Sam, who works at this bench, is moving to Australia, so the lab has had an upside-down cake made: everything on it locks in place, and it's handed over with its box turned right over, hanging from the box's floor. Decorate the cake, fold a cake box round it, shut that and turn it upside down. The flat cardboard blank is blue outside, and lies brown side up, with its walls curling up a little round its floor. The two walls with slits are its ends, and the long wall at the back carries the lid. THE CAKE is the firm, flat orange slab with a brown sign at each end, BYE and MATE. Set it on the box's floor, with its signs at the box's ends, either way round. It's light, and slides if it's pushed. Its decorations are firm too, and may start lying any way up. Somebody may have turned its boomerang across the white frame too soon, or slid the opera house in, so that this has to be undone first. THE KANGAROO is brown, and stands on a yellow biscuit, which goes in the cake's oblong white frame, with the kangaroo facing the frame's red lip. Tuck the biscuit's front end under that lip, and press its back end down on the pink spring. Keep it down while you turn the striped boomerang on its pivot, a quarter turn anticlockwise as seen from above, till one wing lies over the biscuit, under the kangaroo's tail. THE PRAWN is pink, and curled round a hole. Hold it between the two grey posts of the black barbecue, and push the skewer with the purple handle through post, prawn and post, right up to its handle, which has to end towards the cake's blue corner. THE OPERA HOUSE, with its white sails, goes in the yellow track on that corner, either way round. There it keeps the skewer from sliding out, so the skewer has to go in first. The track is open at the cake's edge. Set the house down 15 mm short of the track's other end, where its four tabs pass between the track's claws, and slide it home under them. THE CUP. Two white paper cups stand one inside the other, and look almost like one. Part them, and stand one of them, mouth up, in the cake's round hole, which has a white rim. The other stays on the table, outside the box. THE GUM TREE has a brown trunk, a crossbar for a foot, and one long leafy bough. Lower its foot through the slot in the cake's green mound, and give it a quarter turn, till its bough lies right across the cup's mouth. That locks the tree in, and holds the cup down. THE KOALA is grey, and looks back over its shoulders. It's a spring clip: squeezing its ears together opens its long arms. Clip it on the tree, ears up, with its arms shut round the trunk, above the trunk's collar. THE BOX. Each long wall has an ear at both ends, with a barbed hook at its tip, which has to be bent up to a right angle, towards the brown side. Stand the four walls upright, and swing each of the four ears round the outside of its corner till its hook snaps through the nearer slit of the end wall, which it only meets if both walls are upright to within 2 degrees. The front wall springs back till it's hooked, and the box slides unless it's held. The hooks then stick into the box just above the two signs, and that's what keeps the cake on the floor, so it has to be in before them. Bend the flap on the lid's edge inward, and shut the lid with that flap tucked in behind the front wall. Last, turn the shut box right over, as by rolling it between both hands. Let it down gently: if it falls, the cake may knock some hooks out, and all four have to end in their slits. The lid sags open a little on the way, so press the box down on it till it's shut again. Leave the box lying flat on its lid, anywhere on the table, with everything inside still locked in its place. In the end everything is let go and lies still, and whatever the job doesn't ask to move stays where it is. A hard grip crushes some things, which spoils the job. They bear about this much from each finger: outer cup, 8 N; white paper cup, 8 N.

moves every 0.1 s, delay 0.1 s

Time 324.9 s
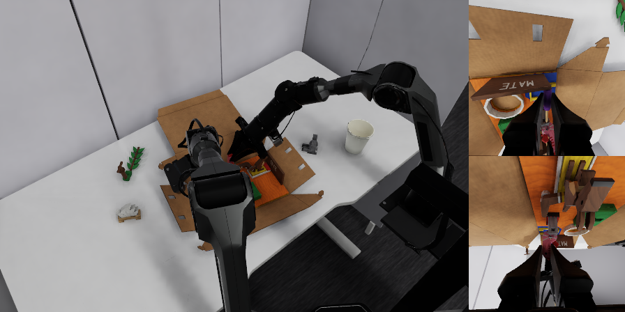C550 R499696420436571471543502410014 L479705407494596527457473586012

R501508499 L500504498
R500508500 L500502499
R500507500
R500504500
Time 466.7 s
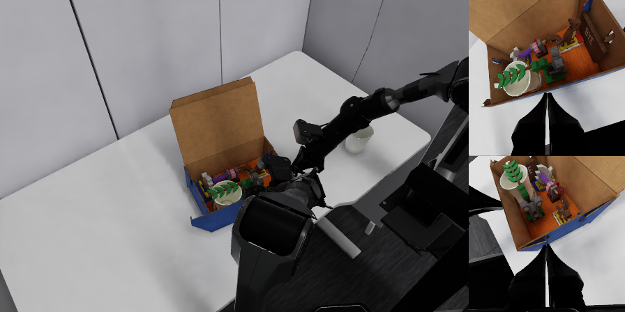C550 R539700411438576483499522598000 L514699384460582542592537515000

hold
hold
hold
L500500491497498498500
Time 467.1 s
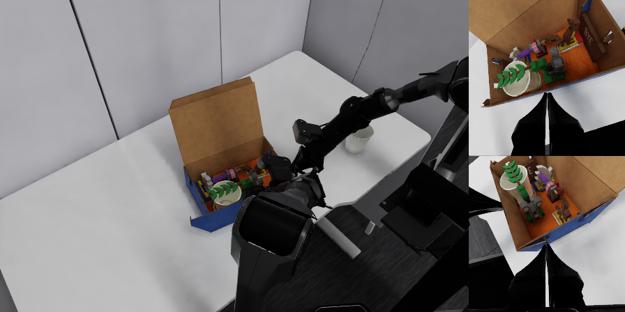C550 R539700411437576483499522598000 L514699384460582542592537515000

L500501482494497497500
L490501477487494491500
L478502476481491486500
L470503477480489480500
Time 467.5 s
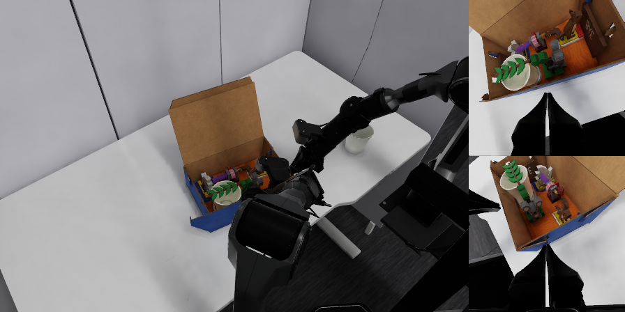C550 R539700411437576483499522598000 L512699380466589531594530517000

L471502479482489476500
L474501481486490473500
L476500482490491472500
L478499484495491470500
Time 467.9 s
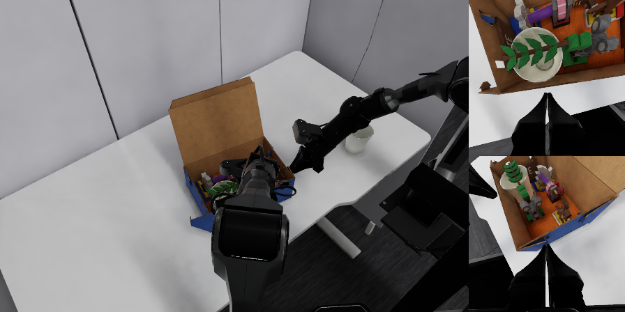C550 R539700411437576483499522598000 L502700374486598513596511525000

L479499485499490469500
L480499486504489470500
L482500485507489471500
L483500485511487473500
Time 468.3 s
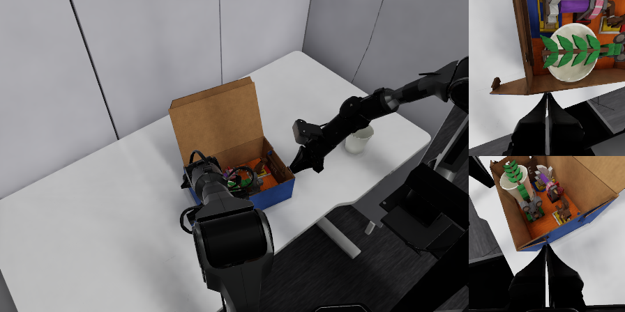C550 R539700411437576483499522598000 L493700370516598513590480539000

L484499486514486474500
L485499487517484477500
L485498489519483479500
L485498491520482483500
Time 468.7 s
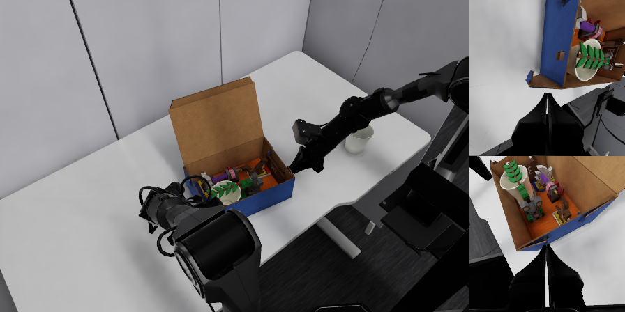C550 R539700411437576483499522598000 L485700366537587533573451548000

L485498493520482486500
L488499500515486490500
L491499508511491493500
L497499508506496495500
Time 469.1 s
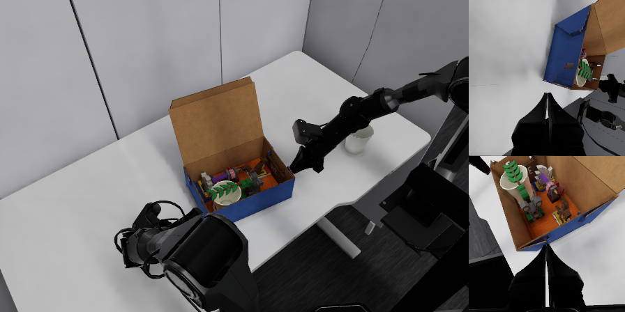C550 R539700411437576483499522598000 L478700364537574556556434550000

L502499504503499496500
L505499501501501497500
L505499501501501497500
L505499501501501497500
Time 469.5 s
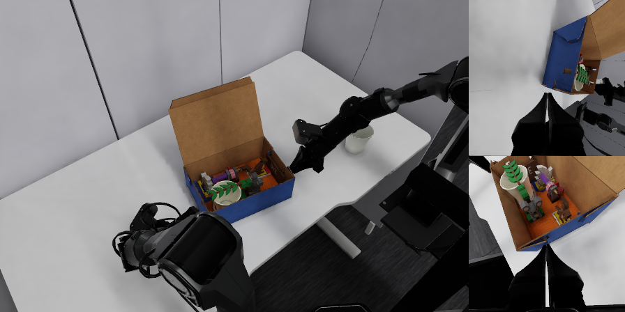C550 R539700411437576483499522598000 L477700366537572559554432549000

L505499501501501497500
L504499501
L502500500
L501500500
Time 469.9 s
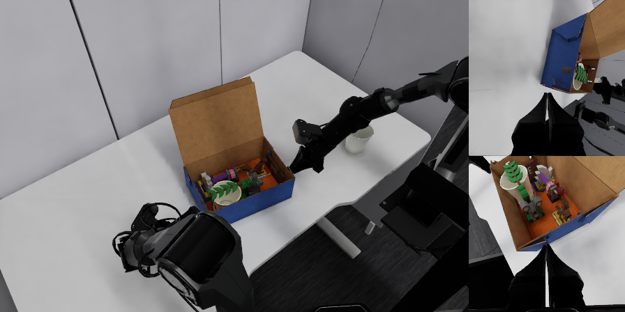C550 R539700411437576483499522598000 L478699366539570559553430548000

hold
hold
hold
L498500505
L495500511
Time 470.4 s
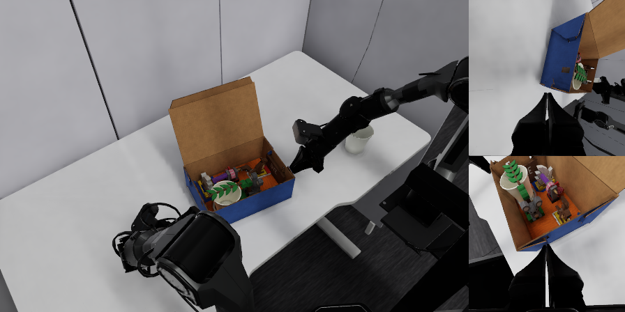C550 R539700411437576483499522598000 L478699366539570560552430548000

L494500516
L496499519
L498499520
L498499521
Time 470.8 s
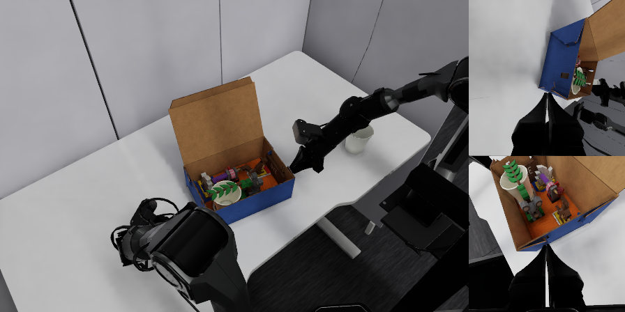C550 R539700411437576483499522598000 L477700370540570559552429548000

L497499522
L497499521
L497499516
L497498514
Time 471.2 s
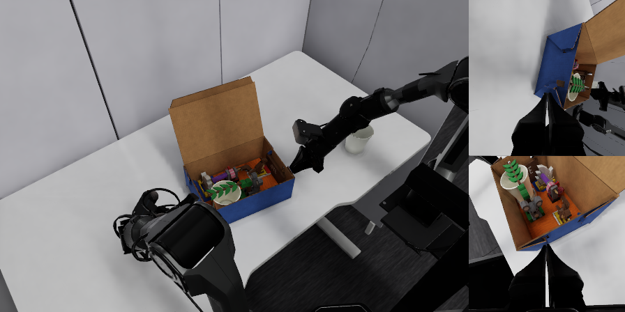C550 R539700411437576483499522598000 L477700375541570559552429548000

L498498513
L498498513
L498498511
L499498512
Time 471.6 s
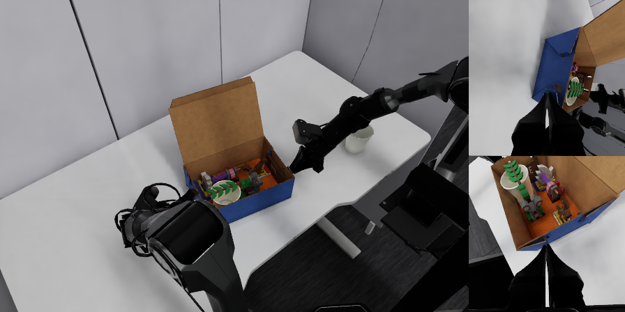C550 R539700411437576483499522598000 L477700378540570559552429548000

L500498512
L500498511
L500498508
L500498506
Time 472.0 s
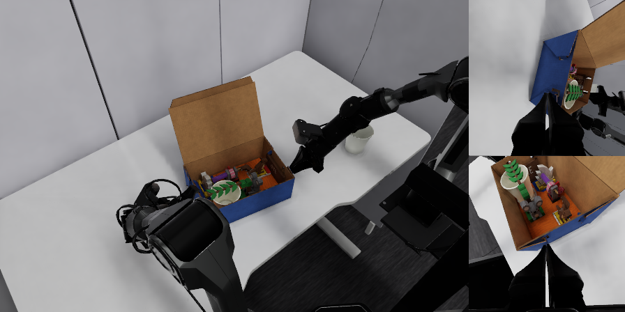C550 R539700411437576483499522598000 L477699380540570559552430549000

L500498505
L500498505
L500498505
L500498504
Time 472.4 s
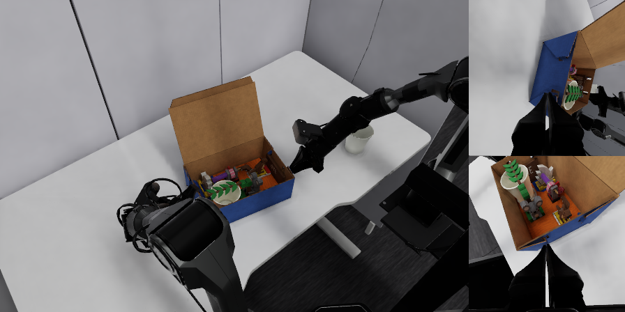C550 R539700411437576483499522598000 L477699381540570559552430549000

L499499503
hold
hold
hold
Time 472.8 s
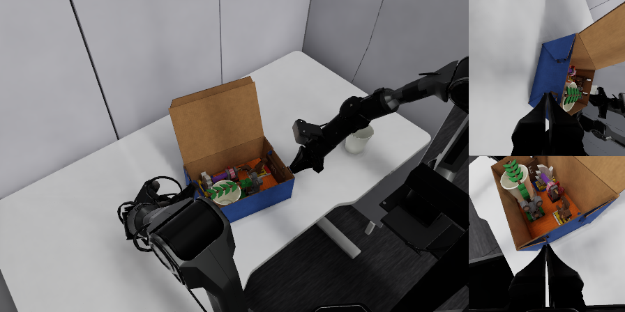C550 R539700411437576483499522598000 L477699382539570560552430549000

hold
R499499498 L504499500500501499500
R497498496499499500500 L508498501501502498500
R495497494 L512498501501503498500
R494496493499498501500 L515497501501504497500
R493496491 L518497502501505496500
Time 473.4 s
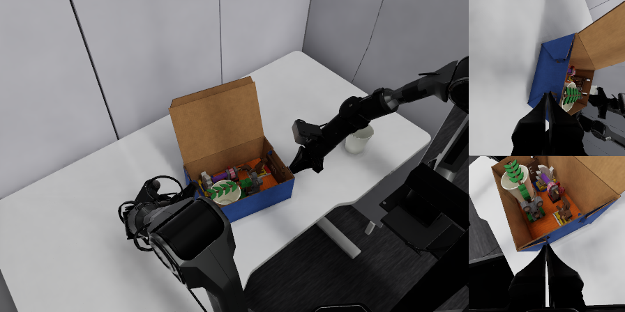C550 R539699411437576482500522597000 L477699382539570560552430549000

R492495490498497502500 L521496501501506495500
R493496492498498502500 L517497500500505496500
R494496493 L519497499500505495500
R493495491498498502500 L522496500500506495500
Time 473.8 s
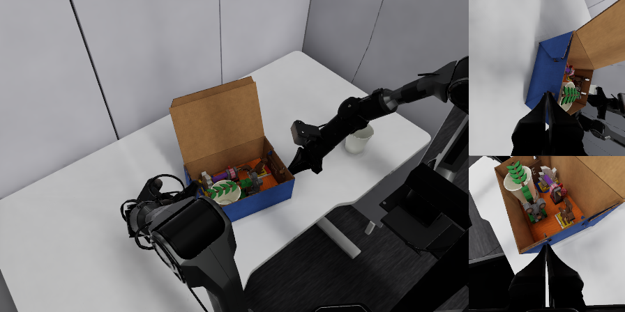C550 R538699409437576481498522597000 L478699383540570560552429548000

R493495491498498501500 L524496500501507495500
R492495489498498502500 L526495500501507494500
R491494488497498502500 L529494500501508493500
R490493487497497502500 L531494501501509493500
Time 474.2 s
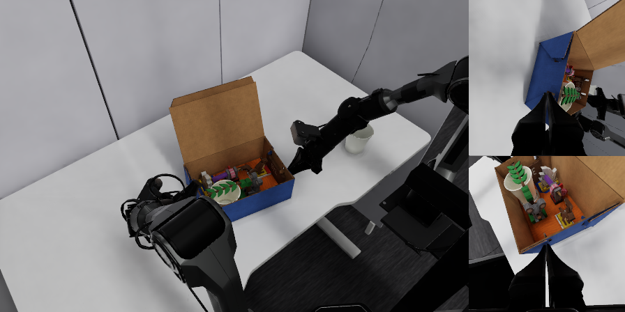C550 R537699409437576482498522597000 L478699383539570560552429548000

R490493487497497502500 L531494500501509493500
R491494488497497502500 L530494499501509493500
R491494488497497502500 L530494499501509493500
R492493488497497502500 L530494499501509493500
R492493488497498502500 L530494499501509493500
R492494488497498502500 L530494499501509493500
R492494488497497502500 L530494499501509493500
R492494488497497502500 L530494499501509493500
R491492487497497502500 L533493499501510492500
R490492485497497502500 L535493500501511491500
R490491484496497503500 L537492500501511490500
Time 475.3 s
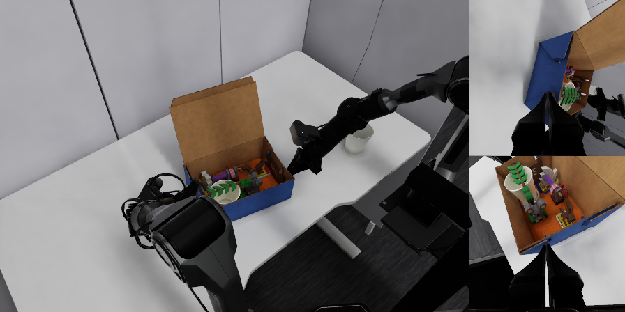C550 R537699409437576481498523597000 L478699384539570560552430548000

R489490483497496503500 L540491500501512490500
R490490484497496503500 L541491499501512489500
R490491484496496503500 L541491499501512489500
R490491484497496503500 L541491498501513489500
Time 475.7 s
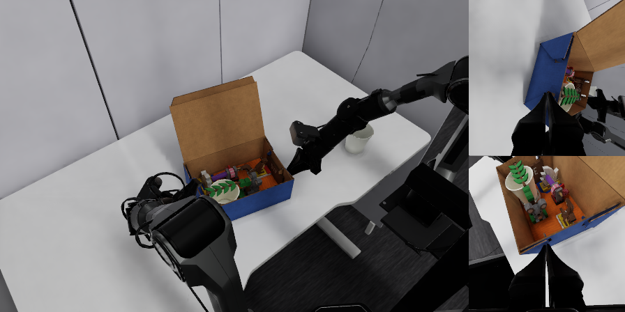C550 R537699409437576481498523597000 L478699384538570560552430549000

R490490485497496503500 L541491498501513489500
R490490485496496503500 L542491498501513489500
R490491485496497503500 L542491497501513489500
R490490485496497503500 L542491497501513489500
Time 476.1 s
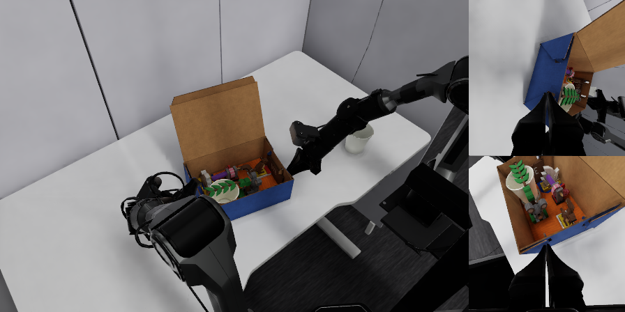C550 R537699409437576481498523597000 L478699385538570560552430549000

R490490485497497503500 L542491497501513489500
R489489483496496503500 L545490498501514488500
R488489482496496504500 L548489499501515487500
R487487481496496504500 L551489499501516486500
R487487481496496504500 L552489498501517486500
R487488482496496504500 L552489496501517486500
